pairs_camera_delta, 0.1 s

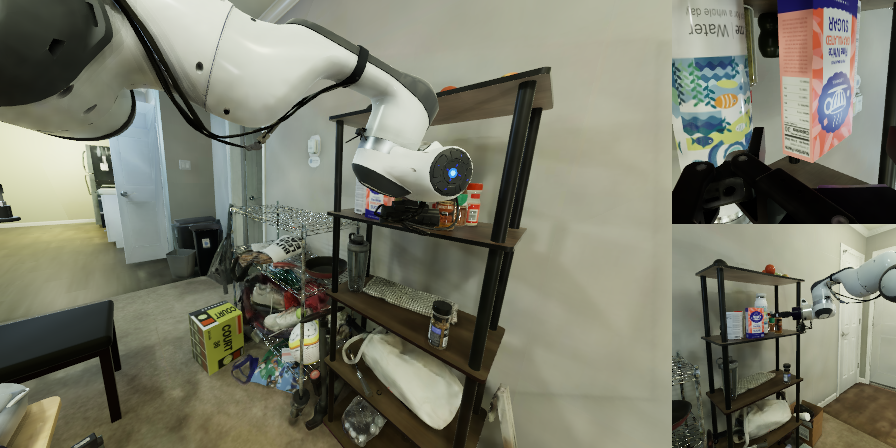R 162 -116 654, -1 -12 99, -100 -5 -2, 87. Camera 124, 5 -98 -20

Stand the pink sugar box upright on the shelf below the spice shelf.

position x=+2 y=-7 z=+31 rotation rx=+0.0 ry=-0.3 rz=-0.5
